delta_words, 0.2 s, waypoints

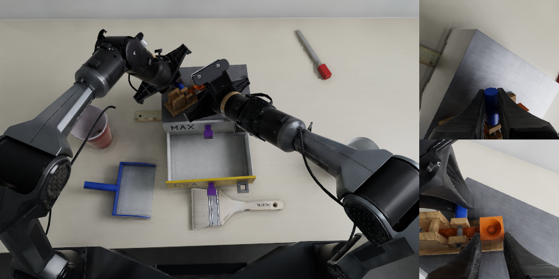R -1 686 391, -44 66 62, 81 0 58, 26. L -68 689 416, 38 89 27, 70 -46 54, 14. Camera 848, 2 93 36, 100 -2 0

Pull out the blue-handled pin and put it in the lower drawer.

R down 1 tipaway 0 close 13 L left 12 away 16 tipaway 0 close 14
